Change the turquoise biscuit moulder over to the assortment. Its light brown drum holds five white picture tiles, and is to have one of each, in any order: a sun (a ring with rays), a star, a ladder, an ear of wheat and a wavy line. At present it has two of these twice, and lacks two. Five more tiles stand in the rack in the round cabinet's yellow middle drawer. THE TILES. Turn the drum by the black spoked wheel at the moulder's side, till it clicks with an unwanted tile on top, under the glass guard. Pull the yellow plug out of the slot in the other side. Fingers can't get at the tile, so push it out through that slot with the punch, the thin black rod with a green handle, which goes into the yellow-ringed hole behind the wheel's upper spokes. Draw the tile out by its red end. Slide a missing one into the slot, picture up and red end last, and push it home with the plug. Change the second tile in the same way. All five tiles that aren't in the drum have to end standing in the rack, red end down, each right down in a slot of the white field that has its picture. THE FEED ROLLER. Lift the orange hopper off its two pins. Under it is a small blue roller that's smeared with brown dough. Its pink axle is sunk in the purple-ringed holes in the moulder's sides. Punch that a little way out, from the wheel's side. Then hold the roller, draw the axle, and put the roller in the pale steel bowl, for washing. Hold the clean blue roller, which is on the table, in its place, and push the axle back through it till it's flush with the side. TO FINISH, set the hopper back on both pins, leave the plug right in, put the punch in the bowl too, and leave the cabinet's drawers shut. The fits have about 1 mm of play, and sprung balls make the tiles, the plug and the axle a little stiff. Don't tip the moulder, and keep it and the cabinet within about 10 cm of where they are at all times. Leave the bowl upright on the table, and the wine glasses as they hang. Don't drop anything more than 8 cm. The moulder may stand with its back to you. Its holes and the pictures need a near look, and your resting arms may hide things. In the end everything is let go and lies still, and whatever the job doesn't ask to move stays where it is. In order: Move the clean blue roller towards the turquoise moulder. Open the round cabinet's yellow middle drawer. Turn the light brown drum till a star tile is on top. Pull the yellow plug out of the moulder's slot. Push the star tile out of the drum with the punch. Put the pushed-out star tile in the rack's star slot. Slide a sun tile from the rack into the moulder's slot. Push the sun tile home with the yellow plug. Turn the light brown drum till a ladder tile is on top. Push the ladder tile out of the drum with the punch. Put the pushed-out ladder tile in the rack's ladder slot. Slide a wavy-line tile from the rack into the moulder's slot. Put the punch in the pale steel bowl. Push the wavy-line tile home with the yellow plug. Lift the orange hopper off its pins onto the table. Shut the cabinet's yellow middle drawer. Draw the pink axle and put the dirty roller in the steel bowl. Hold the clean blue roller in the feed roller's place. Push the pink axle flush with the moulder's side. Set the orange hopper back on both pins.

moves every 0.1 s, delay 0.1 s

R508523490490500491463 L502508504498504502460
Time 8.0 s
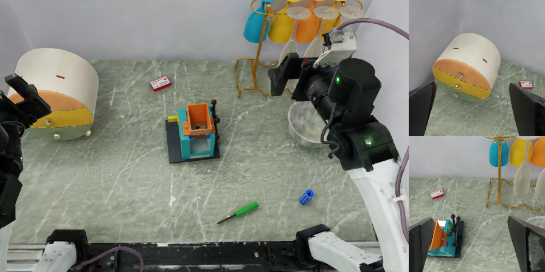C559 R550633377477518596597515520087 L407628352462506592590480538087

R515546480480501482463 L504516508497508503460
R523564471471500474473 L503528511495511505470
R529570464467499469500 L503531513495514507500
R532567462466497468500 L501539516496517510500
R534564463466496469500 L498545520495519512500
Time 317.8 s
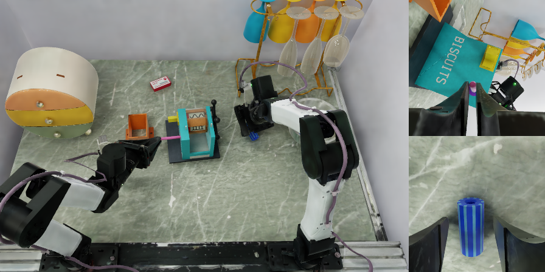C559 R544736401483589542592500538052 L469711377532530590495406534007

R500498501
R500498501
R500498501
R500498500
R500498500
R500498500
R500498500
R500498500
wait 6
R500498501500500500460
R501498500500500500460
R500498500500500500460
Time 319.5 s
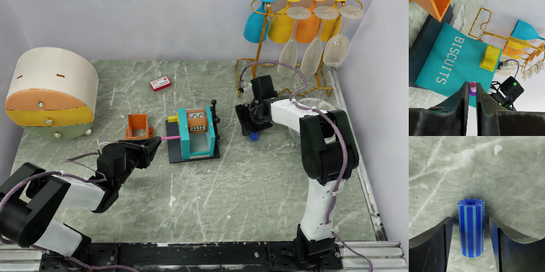C559 R544736401483589542592500538035 L469711377532530590495406534007

R500498500500500500473
R500498500500500500473
R500499500500500500473
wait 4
R501486495497499499490
R503472490495498499490
R496455480495488497490
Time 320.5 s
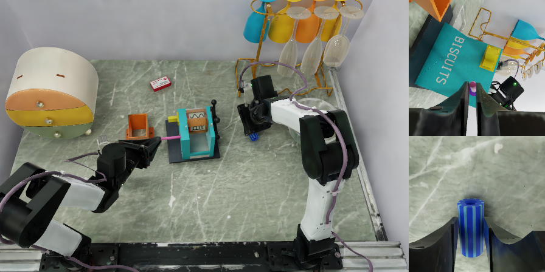C559 R545735400483590541592500538028 L469711377532530590495406534007

R487442473498477497490
R475438460499463496490
R466440449498453496490
R458445442498448496490
R458449440497447496490
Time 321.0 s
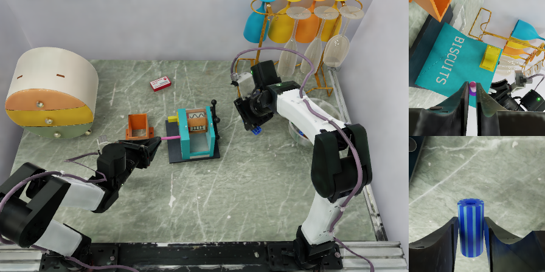C559 R539713392475590536577496564028 L469711377532530590495406534007

R456452445499449497490
R454452450500450499490
R446464465502453500490
R441475477502456501490
R440492490502460501490
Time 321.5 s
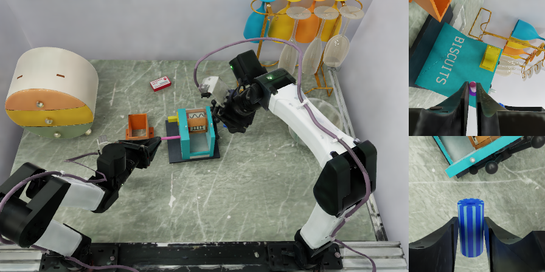C559 R520691376459589522529490595028 L469711377532530590495406534007

R440509500499464500490
R449522504497470499490
R455524505497475499490
R470523503498483500490
R480522501498489501490
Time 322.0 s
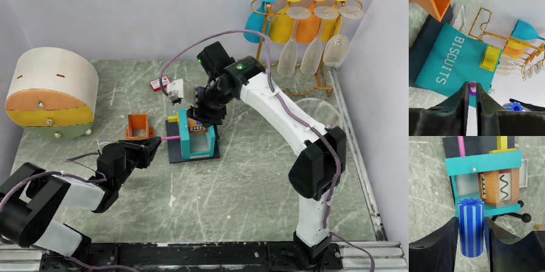C559 R501691379453588510494486599028 L469711377532530590495406534007

R489528498497494501490
R492535498496496500490
R493534497495496500490
R493524498497496501490
R491515500498497502490
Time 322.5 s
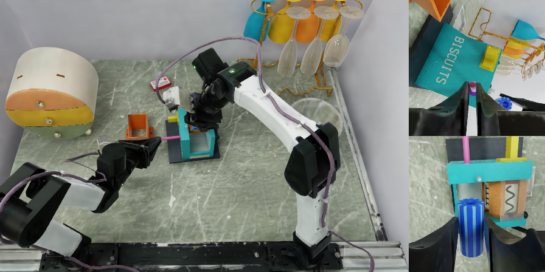C559 R500696378453588506489487599028 L469711377532530590495406534007

R492515499498497501490
R493514497497497501490
R494515497497497500490
R495514496497497500490
R496512497497498500490
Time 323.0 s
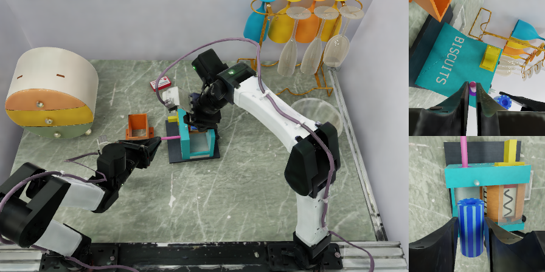C559 R499697379452587506488487598028 L469711377532530590495406534007

R496509498
R497506498
R498502499
R499498499
R500498500
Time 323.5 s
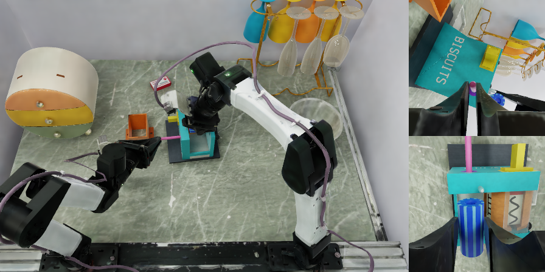C559 R498701378452588503487489599028 L469711377532530590495406534007

R501498500
R501498500
R501498500
R501498500
R501498500
R501498500
R501498500
R501498500
R501498500
R501498500
hold
R501498500
R500502499
R500506498501500499490
R500506498
R500504499
R499500500
R499498502
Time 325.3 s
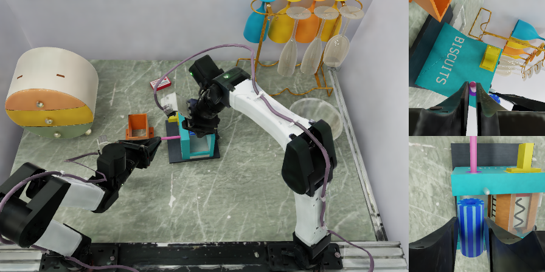C559 R498703377453588502486491599028 L469711377532530590495406534007

R499498502
R499499501
R500499501
hold
R501497501
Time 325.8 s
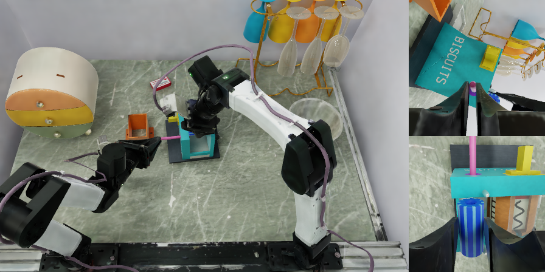C559 R497703377453588502486490598028 L469711377532530590495406534007

R501496502
R501496501
R501497500
hold
hold
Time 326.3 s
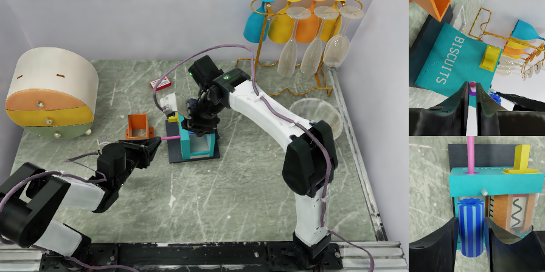C559 R498702378453588504486488598028 L469711377532530590495406534007

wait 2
R500502500
R500503501
R500505501
R500506501
R500507501
R499507502
R499509502
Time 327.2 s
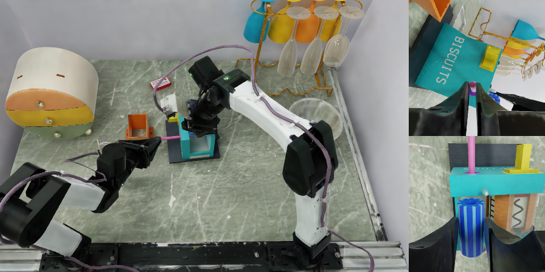C559 R498703378453588504486488598028 L469711377532530590495406534007

R499511503
R499512502
R499512503
R498511503
R499512503
